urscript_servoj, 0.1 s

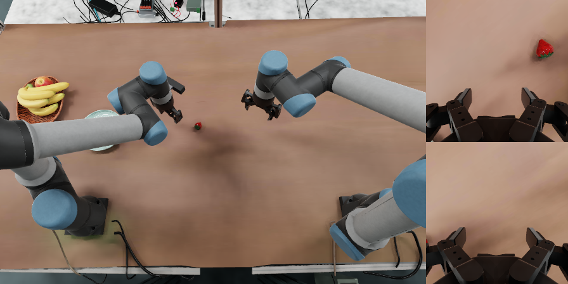R joints -148 -80 109 -119 -90 62, 363 -140 170, -1 0 -100, -50 -87 0, 85. L joints -234 -78 120 -132 -90 -19, 391 217 103, 0 0 -100, -57 -82 0, 70. Camera -103 19 1033, 37 2 -93, 0 -100 -2
servoj([-2.5764, -1.3953, 1.9052, -2.0731, -1.5696, 1.0859]) # right
rq_move(0) # right
servoj([-4.0818, -1.3605, 2.0887, -2.2990, -1.5709, -0.3332]) # left
rq_move(44) # left

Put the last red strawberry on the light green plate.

servoj([-2.7236, -1.5597, 2.0599, -2.0628, -1.5723, 0.9392]) # right
servoj([-4.1945, -1.2188, 1.9276, -2.2797, -1.5709, -0.5232]) # left
rq_move(45) # left
